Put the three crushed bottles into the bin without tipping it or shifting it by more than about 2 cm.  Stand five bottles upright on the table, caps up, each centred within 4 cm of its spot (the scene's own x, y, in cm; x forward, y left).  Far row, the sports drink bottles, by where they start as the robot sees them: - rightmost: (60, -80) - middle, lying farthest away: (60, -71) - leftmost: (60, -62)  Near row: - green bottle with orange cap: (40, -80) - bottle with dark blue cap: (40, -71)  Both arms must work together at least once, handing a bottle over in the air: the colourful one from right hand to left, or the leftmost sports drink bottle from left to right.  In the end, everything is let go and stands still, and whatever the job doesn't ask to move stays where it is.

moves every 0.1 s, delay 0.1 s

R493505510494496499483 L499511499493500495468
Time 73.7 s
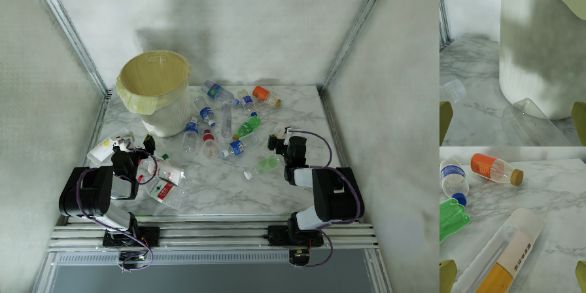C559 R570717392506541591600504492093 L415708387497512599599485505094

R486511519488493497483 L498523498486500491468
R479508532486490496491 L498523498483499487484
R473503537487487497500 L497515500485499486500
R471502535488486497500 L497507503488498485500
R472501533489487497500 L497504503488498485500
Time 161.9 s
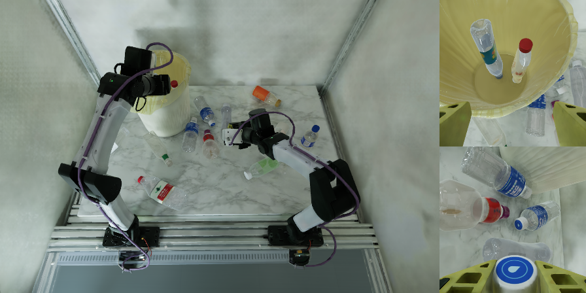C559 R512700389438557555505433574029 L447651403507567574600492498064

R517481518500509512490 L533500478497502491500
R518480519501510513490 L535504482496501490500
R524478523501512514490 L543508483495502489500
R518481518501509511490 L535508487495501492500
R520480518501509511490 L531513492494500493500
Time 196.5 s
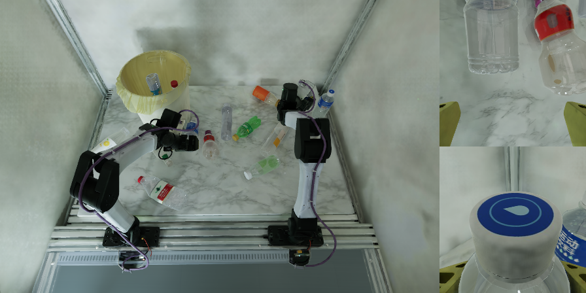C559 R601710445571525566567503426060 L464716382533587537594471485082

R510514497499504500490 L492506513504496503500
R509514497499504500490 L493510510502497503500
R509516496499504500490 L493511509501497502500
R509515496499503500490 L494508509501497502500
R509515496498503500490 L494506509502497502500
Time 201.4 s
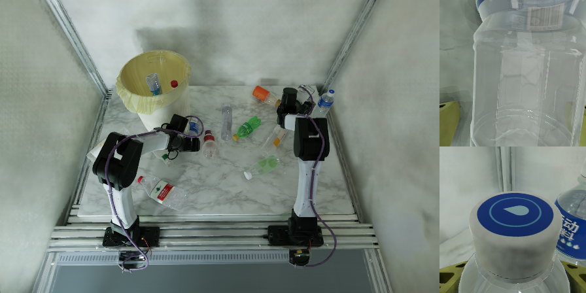C559 R604715444573524564565503424060 L463737393521590539598481491082

R500503499 L508496505503502501500
R500503500 L508496504502502501500
R500503499 L507497504
R500503499 L504498503
R500503499
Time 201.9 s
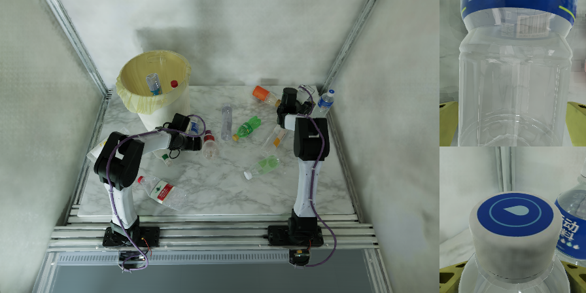C559 R604715444573524564565503424060 L465736394522589541598481489082

R500503499
R500503499
R500503499
R500498499499500501524 L500501499500501501460
R500493499499500501524 L500500499500500501460
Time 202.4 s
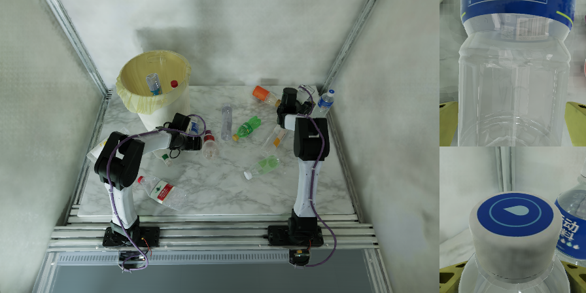C559 R604716444573525563565503424062 L465736395521589541598482489063

R500492500499500501521 L500500499500500500460
R500480505505500500500 L500500499500500500460
R500473509510500500500 L499499499499500500460
R500470510511500500500 L499497498499500500460
R497469508512500501500 L498494497
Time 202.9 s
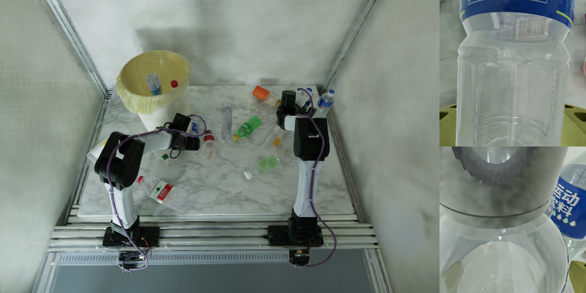C559 R604722441573532560565494424082 L465736394521589541598482489061

R494467505512501501500 L498491496498500501490
R489466501512501501500 L498484496
R487465496511501501500 L498479495
R483459494512501501500 L498474494499500501490
R481449495514501501500 L498470493500499502490
R483441497516501502500 L499467490501499503490
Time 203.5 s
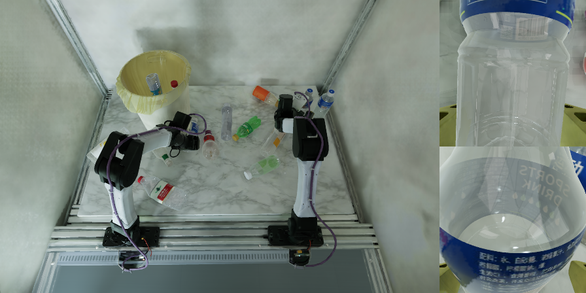C559 R600726437572535559566490426082 L465735393519591537598484489061

R486439498517501502500 L501465488501499503490
R488440496516501503500 L500470484501498504490
R487443494514500504500 L499476482501498505490
R484439492513498505500 L497482479501497507490
R480433490513497506500 L495486477500496508490
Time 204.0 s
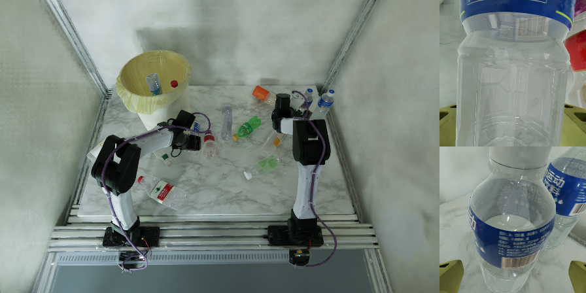C559 R595718433571535561567492427082 L467728389514592538599491486061

R476428489513494508500 L491491467501495512490
R472427489512492510500 L487496457501495516490
R477440494511492509500 L485497462501495514490
R473448495509491510500 L482498461502495516490
R469456493507489510500 L478499460505495517490
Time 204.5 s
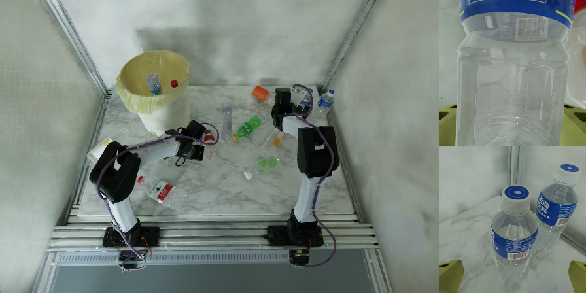C559 R588703428565537567572498431082 L468728378500592540599506485061

R470460494506490510500 L478498462505496516490
R463456494507488511500 L478496461508498517490
R458454496507487512500 L476493462512499519490
R466457498508490511500 L477493472511498514490
R462457499507490511500 L481488476515499512490
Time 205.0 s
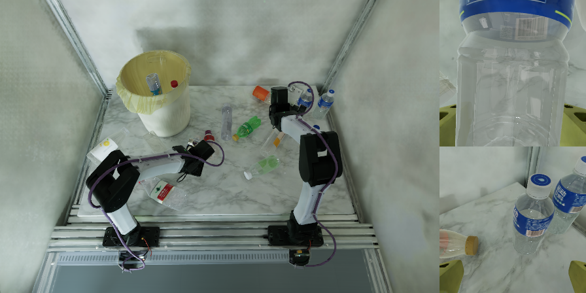C559 R576701424552547571581499442082 L467730362485586548594528479061

R459456499507489512500 L482485480518500511490
R451451498506487514500 L493479484522503505490
R447446497506486516500 L506473490524505498490
R450443497506487516500 L516467506523503489490
R455446495506489516500 L523465516520502484490
